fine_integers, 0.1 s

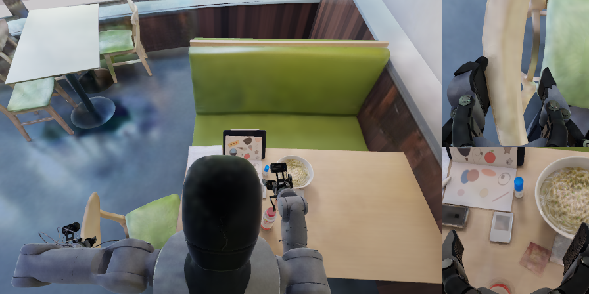R 458 -249 211, 81 11 -58, 14 -99 0, 121. L 180 674 -7, 48 22 -85, 45 -89 3, 54. Camera -103 -23 1275, 57 4 -82, 5 -100 -1
45806,-24922,21073,-27342,-1893,-14070,12060,17983,67357,-746,-28434,-6935,-8201,5434

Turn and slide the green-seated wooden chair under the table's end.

45806,-24922,21074,-27342,-1893,-14070,12060,19830,65861,-1018,-28812,-6931,-8438,5196
